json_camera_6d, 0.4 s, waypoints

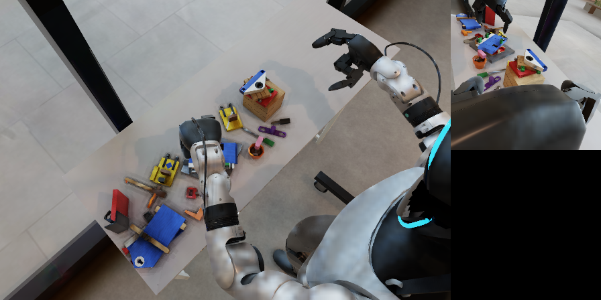R 233 -206 702, -93 30 20, -28 -95 14, 100, tips -25 25 128, -31 139 123, -51 43 53. L -44 1 691, 1 40 91, 3 -91 40, 87, tips 23 27 127, 24 124 126, 47 33 51. Camera 719, 0 -41 -91
{"right": {"position": [0.233, -0.206, 0.702], "rotation": [-0.229, -0.080, -0.970, -0.279, -0.949, 0.144], "gripper": 0.100, "thumb": [-0.025, 0.025, 0.128], "index": [-0.031, 0.139, 0.123], "middle": [-0.051, 0.043, 0.053]}, "left": {"position": [-0.044, 0.001, 0.691], "rotation": [-0.999, -0.025, 0.025, 0.033, -0.914, 0.404], "gripper": 0.087, "thumb": [0.023, 0.027, 0.127], "index": [0.024, 0.124, 0.126], "middle": [0.047, 0.033, 0.051]}}

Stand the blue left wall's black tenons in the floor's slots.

{"right": {"position": [0.238, -0.210, 0.700], "rotation": [-0.236, -0.079, -0.969, -0.266, -0.953, 0.143], "gripper": 0.100, "thumb": [-0.025, 0.025, 0.128], "index": [-0.031, 0.139, 0.123], "middle": [-0.051, 0.043, 0.053]}, "left": {"position": [-0.040, -0.007, 0.705], "rotation": [-1.000, -0.001, 0.005, 0.003, -0.910, 0.414], "gripper": 0.084, "thumb": [0.023, 0.026, 0.127], "index": [0.024, 0.125, 0.126], "middle": [0.047, 0.033, 0.051]}}
